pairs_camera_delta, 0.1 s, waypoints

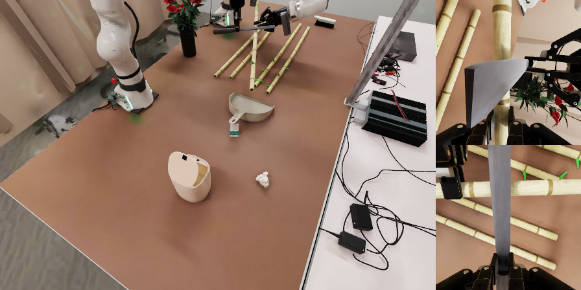R 106 -627 1154, 9 54 84, -13 84 -53, 17. L 214 -664 1186, -91 10 40, -40 -48 -78, 21. Camera 770, -3 -61 -79

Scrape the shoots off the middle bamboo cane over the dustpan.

R: position x=-1 y=+3 z=-1 rotation rx=+0.0 ry=-0.2 rz=+0.0 grip=-17 | L: position x=+0 y=-1 z=+0 rotation rx=+0.1 ry=+0.0 rz=+0.0 grip=-20
